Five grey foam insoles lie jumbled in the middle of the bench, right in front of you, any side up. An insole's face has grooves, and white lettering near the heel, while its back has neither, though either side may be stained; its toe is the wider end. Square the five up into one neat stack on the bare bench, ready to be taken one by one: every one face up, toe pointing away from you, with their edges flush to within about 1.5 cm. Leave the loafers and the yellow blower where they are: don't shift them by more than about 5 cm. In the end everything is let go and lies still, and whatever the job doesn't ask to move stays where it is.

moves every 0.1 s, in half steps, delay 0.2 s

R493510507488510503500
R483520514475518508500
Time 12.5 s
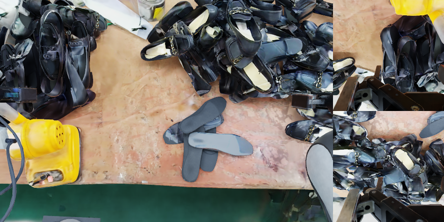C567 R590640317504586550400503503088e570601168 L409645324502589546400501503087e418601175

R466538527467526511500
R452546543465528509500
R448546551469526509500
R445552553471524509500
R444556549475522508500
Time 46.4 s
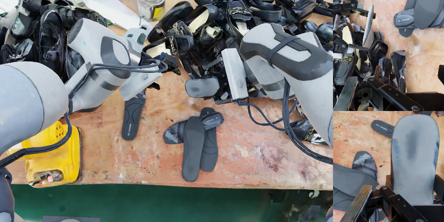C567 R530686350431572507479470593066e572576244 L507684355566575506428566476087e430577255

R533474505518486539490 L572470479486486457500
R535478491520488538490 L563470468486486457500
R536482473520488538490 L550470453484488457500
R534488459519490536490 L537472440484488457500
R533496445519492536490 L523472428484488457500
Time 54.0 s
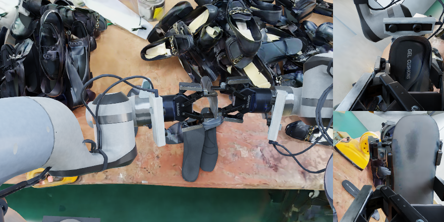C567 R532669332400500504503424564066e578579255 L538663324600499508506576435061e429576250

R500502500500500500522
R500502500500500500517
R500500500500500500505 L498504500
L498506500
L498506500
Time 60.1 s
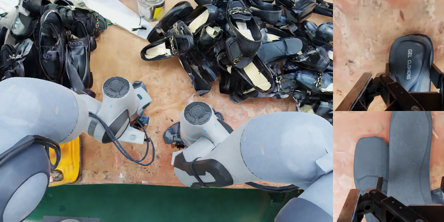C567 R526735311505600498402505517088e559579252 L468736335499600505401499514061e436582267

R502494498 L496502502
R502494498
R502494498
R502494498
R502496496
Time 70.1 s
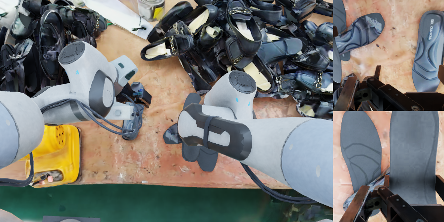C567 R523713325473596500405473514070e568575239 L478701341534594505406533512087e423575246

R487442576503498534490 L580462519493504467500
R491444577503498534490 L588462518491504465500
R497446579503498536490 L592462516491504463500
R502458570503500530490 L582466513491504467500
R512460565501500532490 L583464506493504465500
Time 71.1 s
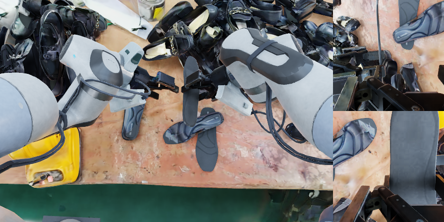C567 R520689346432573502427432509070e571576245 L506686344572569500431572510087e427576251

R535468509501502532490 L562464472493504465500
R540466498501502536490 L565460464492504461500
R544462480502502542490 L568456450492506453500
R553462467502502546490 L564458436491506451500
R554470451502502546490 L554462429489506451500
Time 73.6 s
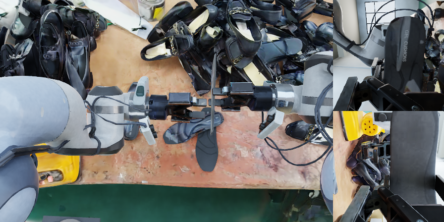C567 R532668333400499504501400498070e577579255 L533669323599492492508600501087e434580262

R498504498
R496502500
R496500500
L496500504
L498500502
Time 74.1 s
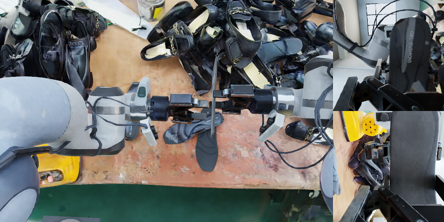C567 R533669332400499505501400500070e577579255 L534669322599492490508600501087e434580262

L498498502
hold
hold
R502496502
R500496502
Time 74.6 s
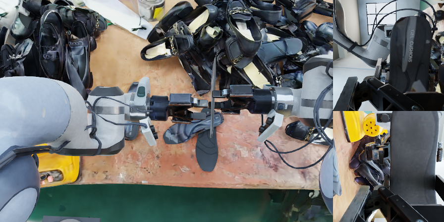C567 R532670332400500505500400500070e577579255 L533669322599492491508600500087e434580262

R500496502 L510502499500500504500
R500496502 L520504498501500508500
R500496500 L524504498503500508500
L528502499503498508500
L524500500503498506500
L520502500
L514502501
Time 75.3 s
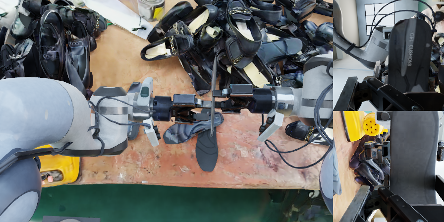C567 R532669332400500505500400500070e577579255 L536669322599493490507600500087e435580262

L508502503
L506502503
L506504503
L506502501
hold
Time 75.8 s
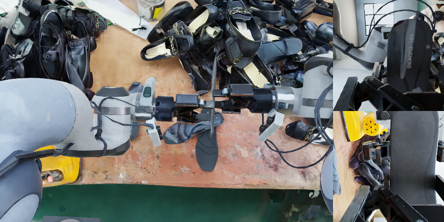C567 R532669332400500505500400500070e577579255 L538669321599494490506600500087e435580262

L498496502500500500460
L494496503500500500460
L494496503500498500460
R498498496 L494500501500500500471
R498498496 L496500498500500500475
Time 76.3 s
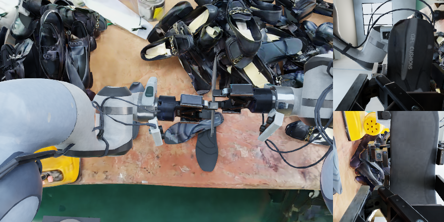C567 R533670333400501505499400500070e577579255 L539669322599495491505600501068e436580261

R498498496 L496500498500500500475
R498498496 L496500498500500500475
R498498496 L496500498
R498498496 L496500498
R498498496 L496500498
R498498496
R498498496500498502518
R500498496500498502518
R500498496500498502518
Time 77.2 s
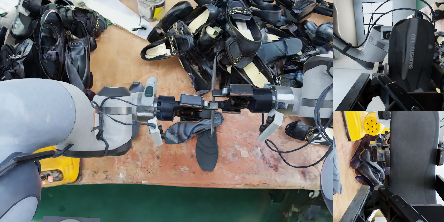C567 R532670332400501505499400500070e577579255 L538669322599495491505600500066e435580261

R502502500500500500510
R506508503 L502500496
R507510505 L503500494
R507510505 L503500494
R507508505 L503500494
R507508505 L503500494
R506508503 L503500494
R504506504 L502500496
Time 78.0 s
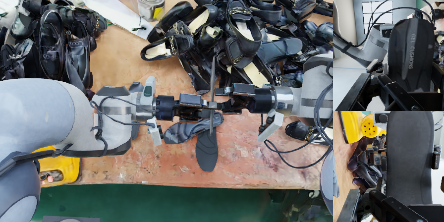C567 R532668332400499504501400500088e577579255 L538669322600495492505600500066e435580261

R530504501499500494500 L480502500501500506490
R556502499499500488500 L458504502501500512490
R582500498500500476500 L438508508502500526490
R597492503499502466500 L425506513505498536490
R579484505499502468500 L435498514505496534490
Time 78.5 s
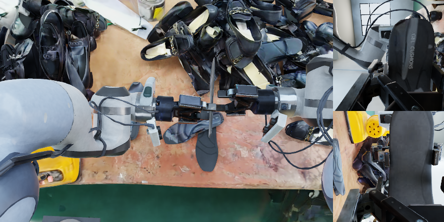C567 R536671331400504504496400501088e577579254 L536671321600499490501600501066e434580260

R574472501499502466500 L431498514505496536490
R574470497498502462500 L425506513506496538490
R562474496499500468500 L433510512503496532490
R568472496499502466500 L423518519503496534490
R574474493499502464500 L417526520504496538490
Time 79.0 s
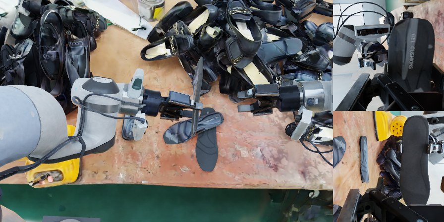C567 R553672330404526504474404502088e581577246 L525673324597523491478597504066e427576251

R562480496499502468500 L427524519503496534490
R560476496499502468500 L424524523505496534490
R560476494499502466500 L420528522505498536490
R552480495499502468500 L426528521503498532490
R550478497499502466500 L422532523503496534490
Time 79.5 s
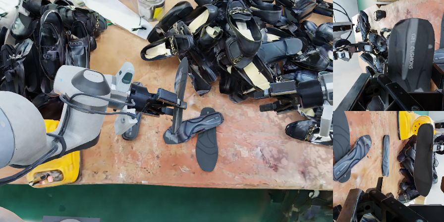C567 R567671329412547503453412502088e583575235 L512679327589545493456589507066e422575245

R546478496499502464500 L420538524503496536490
R540478496499502466500 L424538521503498534490
R534478497499502466500 L424542521503498534490
R530478497499502464500 L422546521503498536490
R526480498499502466500 L428546521503498534490
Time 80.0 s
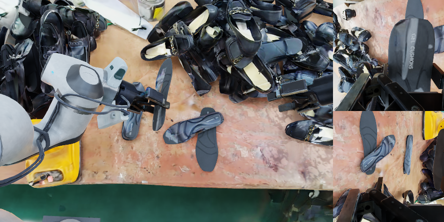C567 R578671328425566503434425503088e583575228 L498686331577564495437577509066e420574242

R518482498499502466500 L430552521503498536490
R512482499499502464500 L430560521504498538490
R506486497499502466500 L438560520503498536490
R498486498500502478500 L440570520502498538490
R491488495501502488500 L440578522502498540490
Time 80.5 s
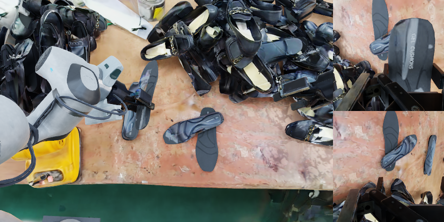C567 R584670327442582502418442504088e582575221 L484694335560580498421560511066e420574243

R493494493 L446576523500498538490
R493496491 L450586523500498538490
R493496491 L452592523500500542490
R491496493 L460586520501500536490
R491494493 L467592517502498538490
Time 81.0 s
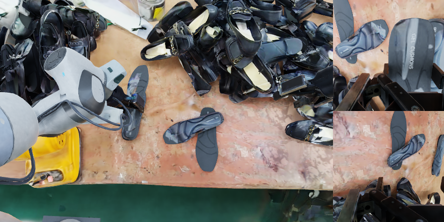C567 R585669328448586501414448504088e581575219 L474705337540592501409539512066e423575246

R491494495 L473594515502498538490
R496496496 L477590512499498536490
L487584509498498526490
L493574509498498518490
L497562510499500514490
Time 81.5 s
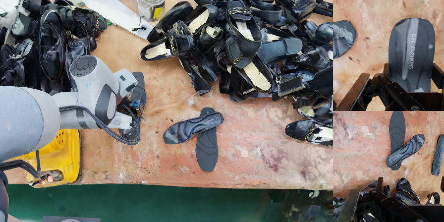C567 R583668327449586502414449504088e580575217 L467719339517599504402516512066e428577255

R500502502 L501554512499500510490
R500502502 L505546512499500508490
L505538512499500506490
L505534512
L503534512
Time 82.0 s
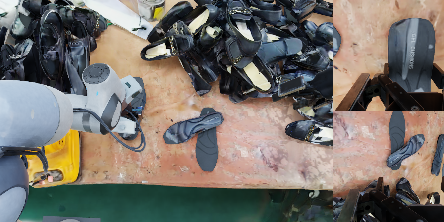C567 R583668327449586502414449504088e580575216 L466727339510599504401509512066e431579261

L503536512
L503538512
L503534512
L505528510
L505524510
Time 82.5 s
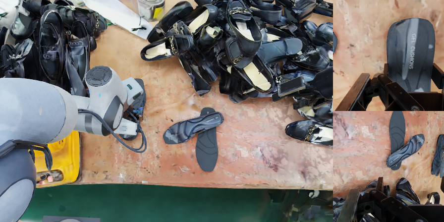C567 R583668327449586502414449504088e580575216 L466730339509600504401508512066e433581264

L505520510
L505518510
L505518510
L505518508
L505514506
L502510504
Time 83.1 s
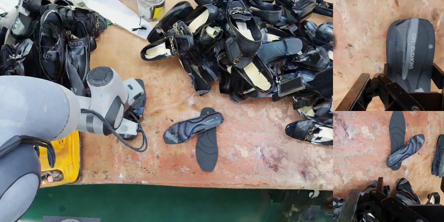C567 R583668327449586502414449504088e580575217 L466732340508600504401508512066e433581266

hold
R500498504
R500498504 L498494498
R500498504 L498492498
R500498504 L498494496
